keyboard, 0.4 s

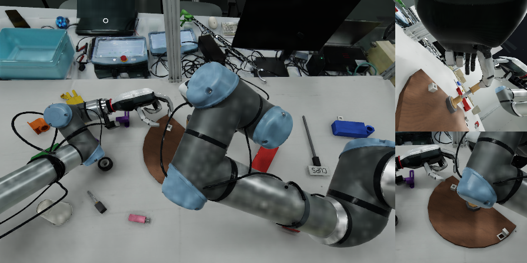R 20 577 419, -24 97 -9, -40 -1 92, 33, tips -29 112 190, -30 159 192, -52 159 185, -19 106 114, -62 116 85. L -95 682 461, 69 -24 -69, -67 15 -73, 61, tips -66 -92 182, -64 -172 185, -84 -159 173, -37 -102 119, -79 -117 77. Camera 844, 4 86 50, 100 -5 0

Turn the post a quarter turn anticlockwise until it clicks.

R> a2 f2 i1 l2 z11 index 0 1 0 L> x2
